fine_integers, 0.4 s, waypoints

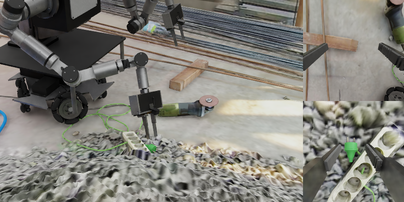R 529 -253 153, 33 -35 -88, -24 -93 28, 44. L 394 408 291, 29 2 -96, 0 -100 -2, 92. Camera 1131 -1606 1196, -35 78 -51, 91 41 0
52919,-25326,15309,27472,-2617,5360,4438,39360,40820,29062,-30897,-31,-4500,9200

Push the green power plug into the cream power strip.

53600,-26184,10269,27420,-2704,5322,4197,39360,40805,29060,-30898,-26,-4503,9200
